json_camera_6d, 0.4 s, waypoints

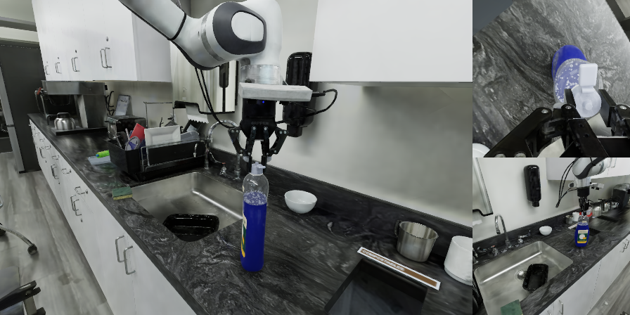R 47 22 546, -2 99 16, -99 0 -15, 30. Camera 437, 3 -96 -28
{"arm": {"position": [0.047, 0.022, 0.546], "rotation": [0.151, 0.161, -0.975, -0.988, 0.000, -0.153], "gripper": 0.030}}

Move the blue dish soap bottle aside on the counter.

{"arm": {"position": [0.050, -0.018, 0.536], "rotation": [0.147, 0.164, -0.975, -0.989, 0.006, -0.148], "gripper": 0.000}}
